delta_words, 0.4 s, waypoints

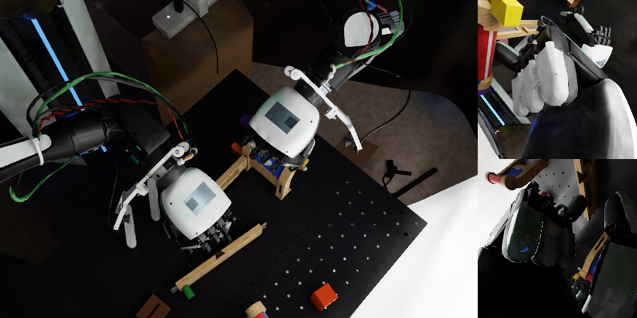R -64 834 244, 33 93 14, -67 12 73, 21, tips 38 95 69, 39 49 74, 24 75 5, 40 72 -8, 55 70 -19. L 64 793 379, -26 94 22, -68 -2 -73, 16, tips 18 -93 80, 18 -50 81, 14 -73 18, 31 -73 7, 48 -74 -3. Camera 913, 0 91 41, 100 0 0

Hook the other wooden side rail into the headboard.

R right 7 down 11 near 48 tipnear 3 cw 6 tipleft 6 open 7t500499500i500501500m500500500 L left 1 down 3 away 1 tipaway 1 cw 1 tipright 1 close 16t500500500m500500500r500500500
